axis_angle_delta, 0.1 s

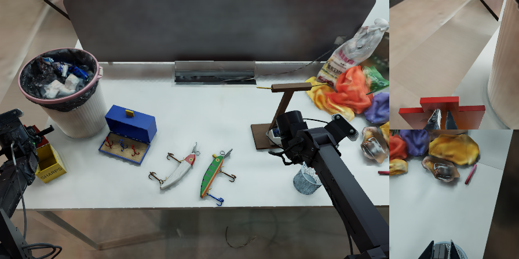R 385 -363 238, 34 -79 -52, -91 -41 1, 12. L 436 561 176, 71 55 -44, 61 -79 0, 4. Camera -1 6 867, 57 2 -82, 5 -100 1

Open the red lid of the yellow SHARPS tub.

right position: 0.0 0.0 0.0; rotation: -0.08 0.90 -0.42 0.1; gripper: 0.0
left position: 0.4 0.2 0.2; rotation: 0.64 -0.31 -0.70 0.4; gripper: 0.4
